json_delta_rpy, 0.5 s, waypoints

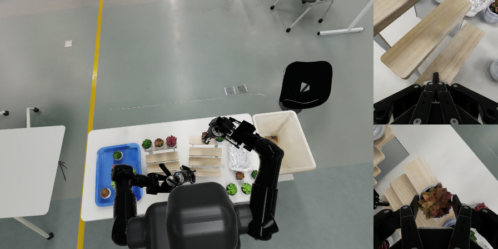R 452 -109 251, 19 28 -94, 81 -58 0, 56. L 286 -32 69, 36 -54 -76, -83 -56 1, 0. Camera 24 4 1356, 41 0 -91, -4 -100 -1

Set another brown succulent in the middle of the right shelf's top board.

{"right": {"position": {"x": 0.1, "y": -1.2, "z": -6.7}, "rotation": {"roll": 0.1, "pitch": -0.1, "yaw": -0.1}, "grip": 0.77}, "left": {"position": {"x": -0.2, "y": -0.3, "z": 0.0}, "rotation": {"roll": 0.0, "pitch": 0.1, "yaw": 0.0}}}
